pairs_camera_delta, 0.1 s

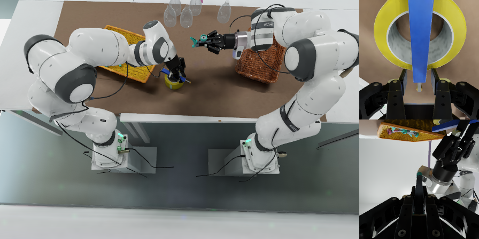R 109 -385 1040, -100 6 -2, 6 94 -33, 16. L 14 -223 1121, 39 49 77, 46 -84 30, 40. Camera 1054, 0 -33 -94

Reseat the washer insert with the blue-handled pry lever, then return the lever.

R: rotation rx=+0.0 ry=+0.0 rz=-0.1 grip=-16 | L: position x=+1 y=+0 z=-1 rotation rx=-0.1 ry=+0.4 rz=-0.1 grip=-39
